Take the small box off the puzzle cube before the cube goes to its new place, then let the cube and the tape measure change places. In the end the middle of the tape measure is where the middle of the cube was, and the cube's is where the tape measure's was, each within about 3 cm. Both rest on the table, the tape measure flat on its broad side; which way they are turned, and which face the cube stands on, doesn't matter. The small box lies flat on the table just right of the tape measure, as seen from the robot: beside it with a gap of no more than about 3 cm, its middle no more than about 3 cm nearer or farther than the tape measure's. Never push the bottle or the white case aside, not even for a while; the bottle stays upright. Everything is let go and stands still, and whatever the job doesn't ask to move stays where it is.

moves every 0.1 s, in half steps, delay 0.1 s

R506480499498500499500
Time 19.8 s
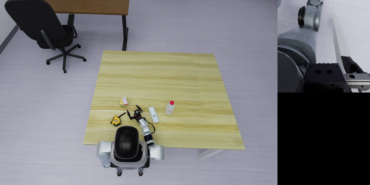C557 R489778386447510584416494447080e529773305 L441862310496591541402504483080e450775290

R510462500495502497500
R525428503493504493500
R537408507488506489500
R569404520484522491500
R596416531479536495500
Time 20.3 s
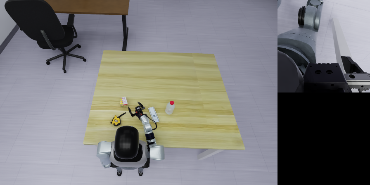C557 R493765388450515585414497449080e530771309 L441862310496591541402504483080e450775290

R621442547477548498500
R634460556476552500500
R642476562474556501500
R646484564476558500500
R638488561477556501500
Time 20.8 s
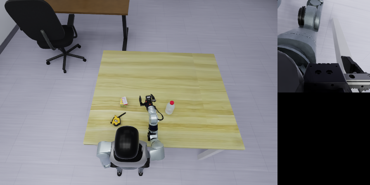C557 R519749400482527594402493483080e530761325 L441862310496591541402504482080e450775290

R630488558478552499500
R616490551480546501500
R605490545483540500500
R584492538486534500500
R573492532488528499500
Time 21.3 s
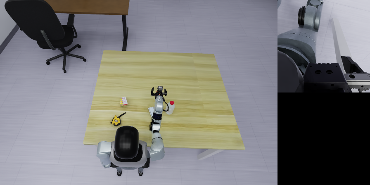C557 R544745413515540591402493519080e533746335 L441862310496591541402504482080e450775290

R554494524491522499500
R543494519494516498500
R522494511498510499500
R512492504
R504488501
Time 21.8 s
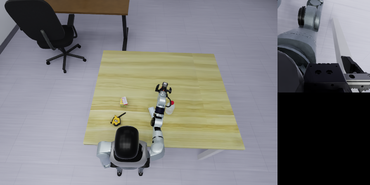C557 R554745417526545585405495532080e535737338 L441862310496591541402504482080e450775290

R503488502
R503488502
R503488502
R503486500
R503486500
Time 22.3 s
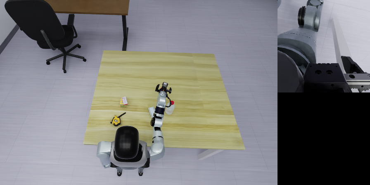C557 R554745417527545585405495532080e535737338 L441862310496591541402504482080e450775290

R503488500
R502490501
R502490501
R502490501
R502490501
R502490501 L480496503501500506500
R502492501 L459492505503502510500
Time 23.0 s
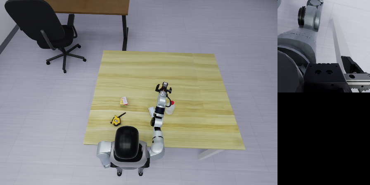C557 R554745417527545585406495532080e535737338 L441862310496591541402504482080e450775290

R502492501 L426482501506496519500
R502492501 L399472494507490525500
R503492500 L377460476505480523500
R503492500 L361450467505472521500e489480429
R503492500 L357442470506468519500
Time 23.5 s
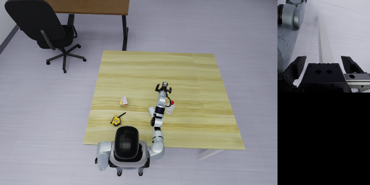C557 R554745417527545585405495532080e535736339 L424857304482589541403491475080e447774284

R503494500 L357440467507468517500
R503494500 L359434456508468520500
R503492500 L359428456507468522500
R503494500 L367412467511472525500
R503494500 L370398472515478530500
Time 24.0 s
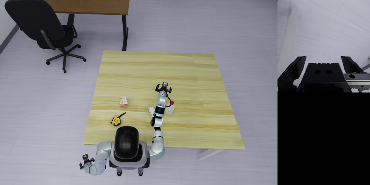C557 R554745417527545585405495532080e535736339 L395844295461584537414480453080e442769274

R503494500 L399372490526488526500
R503494500 L422352506535494520500
R503494500 L457336526542500513500
R503494500 L481332538543504511500
R503494500 L497330542545506510500
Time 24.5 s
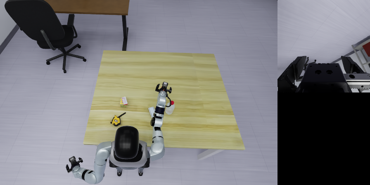C557 R554744417527544586406495532080e535736339 L380818291448571548421481442080e443761263

R500496500 L505328545545508510500
L515330552547508509500
L523334558549508508500
L536354580541516507500
L550370595530522509500
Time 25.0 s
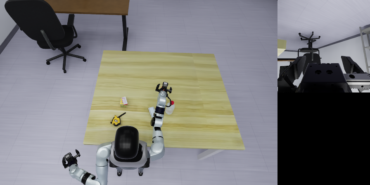C557 R554744417527544585406495533080e535736339 L384786301449549571418499442080e450753254

L563406611517526507500
L572432620510528507500
L578456629505528506500
L582470630504528505500
L583476628501528506500
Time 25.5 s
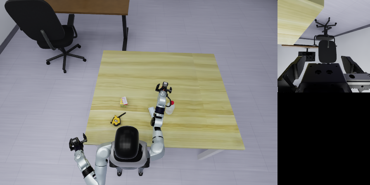C557 R554744417527544586406495533080e535736339 L398770328463538585409504459080e445753256

L584480624501528506500
L587484619499528504500e419528582
L588488614499526504500e428524598
L596494607498524503500
L599502600494520501500
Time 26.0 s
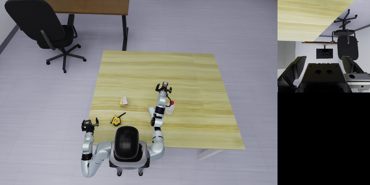C557 R554744417527544586406495532080e535736339 L417765358482534592402502480080e430761275

L602508587487518501500
L602512577483516503500
L600516566483514503500
L598518560485512504500
L589514554487510505500
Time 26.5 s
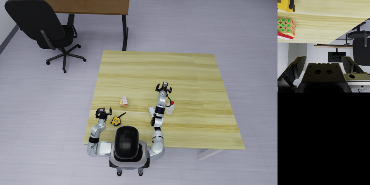C557 R554744417527544586406495532080e535736339 L441765379495540592400503493080e431767304

L583510552489508505500
L574508548492506504500
L565506546495504504500e537486555
L555502544497502505500
L553498543498502503500
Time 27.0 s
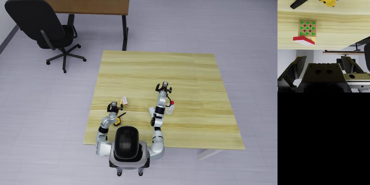C557 R554744417527544586406495532080e535736339 L460769390502548588400503500080e441767320

L547498538499502502500
L540496533500502503500
L534496529502504501500
L529496525502504501500
L520496519
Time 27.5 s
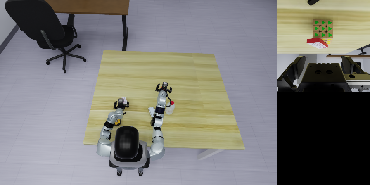C557 R554744417527544586406495532080e535736339 L470772396504552585400502504080e447764326

L514494515
L508488513507498500500
L506484512508498499500
L505482511508500499500
L502478511508500499500
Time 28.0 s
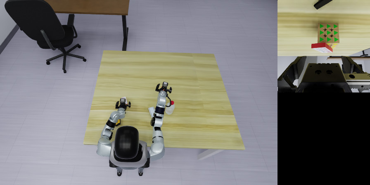C557 R554744417527544586406495532080e535736339 L473775398504554584400502504080e449764327

L499478509507500500500
L497478508507498500500
L499476509507498500500
L499476509507498500500
L497476508507498500500
L497476508508500499500
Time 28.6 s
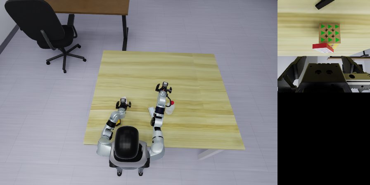C557 R554744417527544586406495532080e535736339 L474775398505554584400502504080e449764327

L499476509508500499500
L499474509508500499500
L499476509508498499500
L499476509508498499500
L499476509508498499500
L497476508507500500500
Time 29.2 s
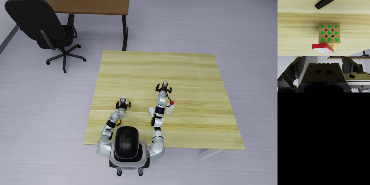C557 R554744417527544586406495532080e535736339 L474775398505554584400502504080e449764327

L497476508507500500500
L498480506507500500500
L498480506507498500500
L498480506507498500500
L498482506506500499500
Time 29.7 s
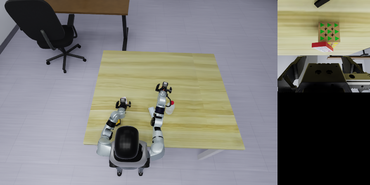C557 R554744417527544586406495532080e535736339 L474774398504553585400501504080e449763327

L500482507506500499500
L501482506506500499500
L501482506506500499500
L499482504
L499482504
L501482506
L499484504
L499484504
L499484504
L498484506
L499484504
L499486504
L499486504
L499486504
L499486504
L499486504
L499488504
L499488504
L499490504
L498490503
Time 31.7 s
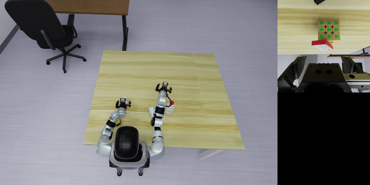C557 R554744417527544586406495532080e535736339 L474773398504552585400501504080e449763328

L498492503
L499492502
L499492502
L499492502
L500494503
L499494502
L499496502
L499496502
L499496502
L499496502
L499496502
L499496502
L500496503
L500496503
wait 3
L500512507
L501526513
L500536517
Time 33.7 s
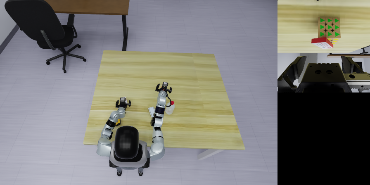C557 R554744417527544586406495532080e535736339 L474773399505551586400502504080e449763328

L500540517
L498536513
L499530509
L500522507
L499518504
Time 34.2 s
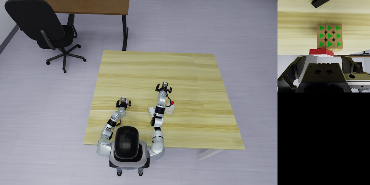C557 R554744417527544586406495532080e535736339 L473779403504551586400502504080e449763328

L502512501
L503504500
L503504500500500500494
L503504500500500500494
L503504500500500500488
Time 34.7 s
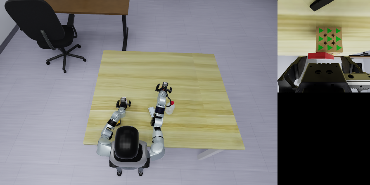C557 R554744417527544586406495532080e535736339 L473781403504551586400502503076e449763328

L502504497500502500488
L504502498499502502488
L502502497499502502488
L502502497499502502488
L504502498500500500488
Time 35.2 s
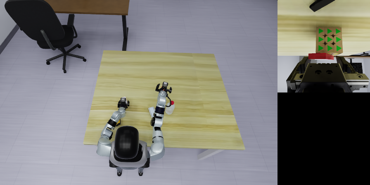C557 R554744417527544586406495532080e535736339 L473781403504551586400502504054e449763328

L504500498500500500488
L501500498500500500488
L501502498500500500488
L501502498500500500488
L501502498500500500488
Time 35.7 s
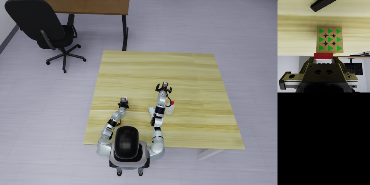C557 R554744417527544586406495532080e535736339 L473781403504551586400502504034e449763328

L501502498500500500488
L501502498500500500494
L501502498500502500494
L501502498499502502494
L501502498499500502504
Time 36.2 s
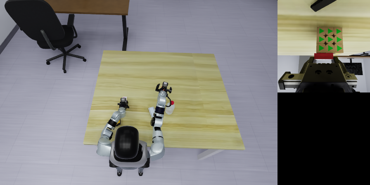C557 R554744417527544586406495532080e535736339 L473781403504550586400502504033e449763328

hold
hold
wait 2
L501488498
L501474498
L522466493501504498500
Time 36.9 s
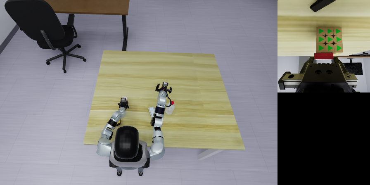C557 R554744417527544586406495532080e535736339 L473780403503551586400500504033e450763328

L543464491502508497500
L568486484502512497500
L580502481501516498500
L563536484501512498500
L537564492
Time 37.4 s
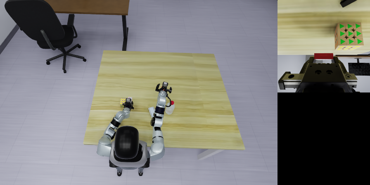C557 R554744417527544586406495532080e535736339 L486778400511551585401502512033e454763328

L516568499
L509558501
L502540504
L503530502
L502520501
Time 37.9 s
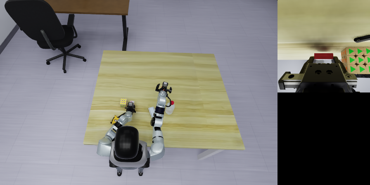C557 R554744417527544586406495532080e535736339 L488791399511552585401501513033e457765326

L503514500
L502506501
hold
hold
hold
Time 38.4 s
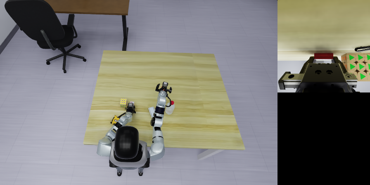C557 R554744417527544586406495532080e535736339 L488793399511551585401501512033e457766325

L503500500502500501519
L503500500502500501519
L500500500500500500512
hold
hold
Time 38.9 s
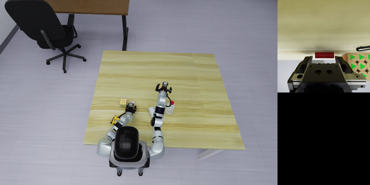C557 R554744417527544586406495532080e535736339 L489793399512551585401501513051e457766325

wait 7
L501488496
L500476493
L499460487
L499450484
L487444484
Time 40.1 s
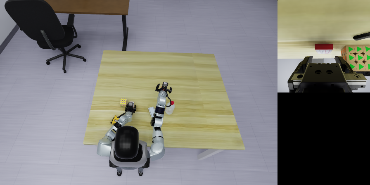C557 R554744417527544586406495532080e535736339 L488788398511550586401501513051e456766325

L479442485
L452454495500494500528
L433468501498490499528
L429482506498488499515
L442490505498492499500
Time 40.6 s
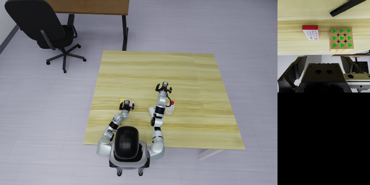C557 R554744417527544586406495532080e535736339 L479778397508550586400501509078e451765326

L458496504498494499500
L468498504
L480500503
L484500501500498497500
L493502500
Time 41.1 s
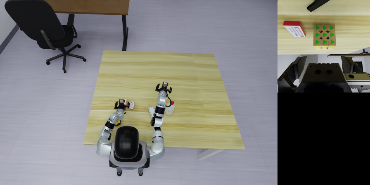C557 R554744417527544586406495532080e535736339 L471776398505550586400501505079e446765325

L496502499
hold
hold
L498518506
L498534513
L497548518
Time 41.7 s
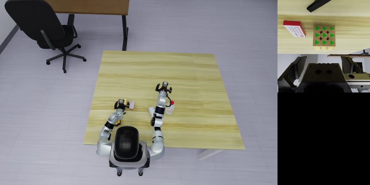C557 R554744417527544586406495532080e535736339 L471778399506550586400503505079e446765325

L497552518
L497546515
L499540512
L499528509
L500522507
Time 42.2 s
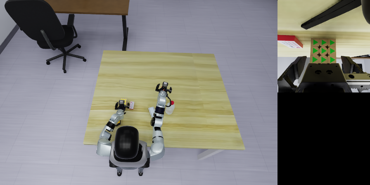C557 R554744417527544586406495532080e535736339 L470787402505551586400503505079e447765324

L499512504
L500506503
L502500501500500503460
L502500501500500503460
L502500501500500503460
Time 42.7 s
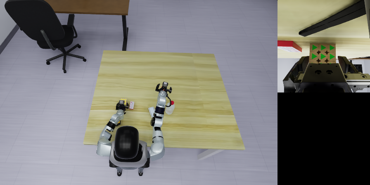C557 R554744417527544586406495532080e535736339 L470789402505551586400503504058e447765324

L502500501500500503460
L500500500500500503460
L502500501500500503460
hold
hold
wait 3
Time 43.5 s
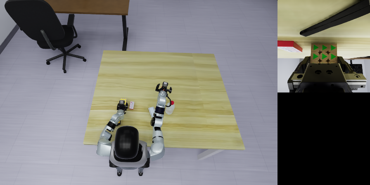C557 R554744417527544586406495532080e535736339 L471789402505551586400502504051e448765325

L497486500
L497474500
L479464495501496498490
L460460494502494497490
L430472487501490496490
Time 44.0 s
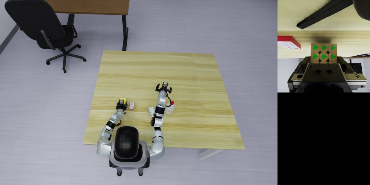C557 R554744417527544586406495532080e535736339 L468785402502551586400500503051e446765324

L417484482500488497490
L411490481501486496490
L412488482502488497490
L429500486503490495490
L447512492503492495490
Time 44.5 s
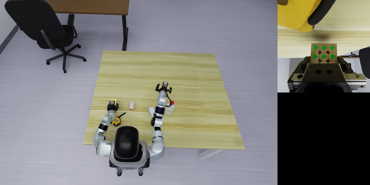C557 R554744417527544586406495532080e535736339 L449784397494552585400499493051e437765319

L472518497503496495490
L480520501
L489516502
L493514500
L496508499
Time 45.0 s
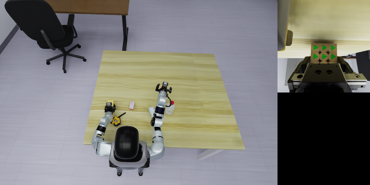C557 R554744417527544586406495532080e535736339 L445788397493551586400501491051e435766316

L496504499
hold
hold
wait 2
L497500500500498500529
L497500500500498500529
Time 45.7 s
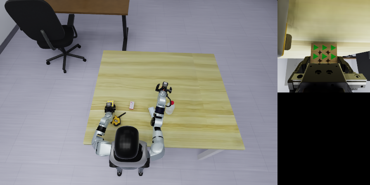C557 R554744417527544586406495532080e535736339 L445788397493551586400502492053e435766316

L497500500500498500524
L496500499500500500505
hold
hold
hold
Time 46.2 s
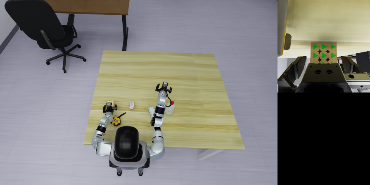C557 R554744417527544586406495532080e535736339 L445788397494551586400502492079e435766316

L498488496
L499476492
L502460484
L504450481
L508450471
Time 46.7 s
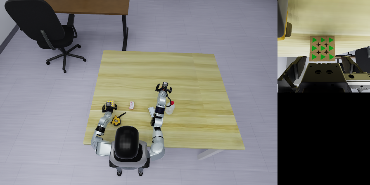C557 R554744417527544586406495532080e535736339 L444783395493550586400501491079e434766315

L511454464
L518468454500506500500
L522482445500510500500
L527496438500512500500
L529498435500512500500
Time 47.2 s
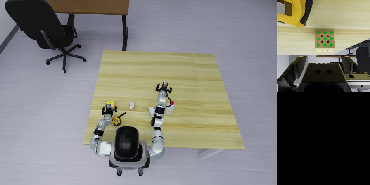C557 R554744417527544586406495532080e535736339 L447777386495551586400501494079e432766311

L533500430501512498500
L534500424501512498500
L536500422503514500500
L538500422503514500500
L533500433502512501500
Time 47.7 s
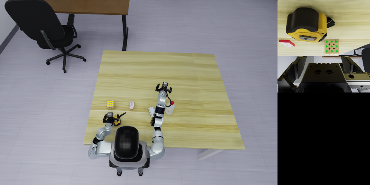C557 R554744417527544586406495532080e535736339 L453778370502551586400502502079e431769298

L528500446503510500500
L522500462500508500500
L518502468500506500500
L513502478e487488484
L509504480498504499500e485486487
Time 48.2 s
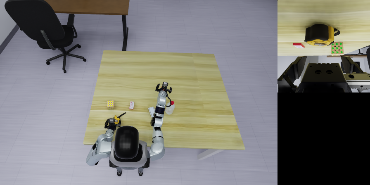C557 R554744417527544586406495532080e535736339 L457778360507550586400501507079e430768289

L509504487
L510504490
L507506493
L505506493
L505506493
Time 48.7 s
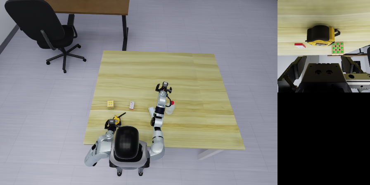C557 R554744417527544586406495532080e535736339 L457778359507549587400501508079e429766288

L505506493
L505506493
L505506493
L505506493
L505506493
L505506493
L503504495
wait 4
L501516506
L502530511
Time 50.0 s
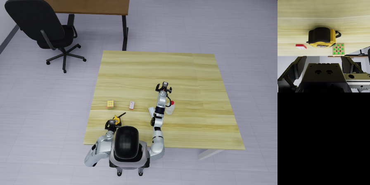C557 R554744417527544586406495532080e535736339 L458779358509550586400502509079e429766287

L499542519
L499544519
L499540519
L498532516
L499522512
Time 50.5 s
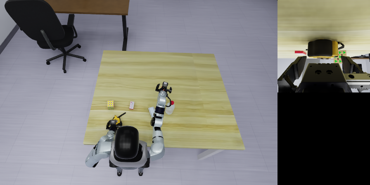C557 R554744417527544586406495532080e535736339 L459787361509551586400502509079e430767287

L499516509
L498508506
L498502503
hold
hold
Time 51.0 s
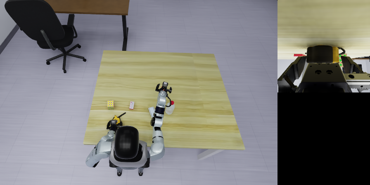C557 R554744417527544586406495532080e535736339 L459790362509551586400502509079e431768287

L498500503502500501460
L498500503502500501460
L496500502500500503460
L496500502500498503460
L496500502500498503460
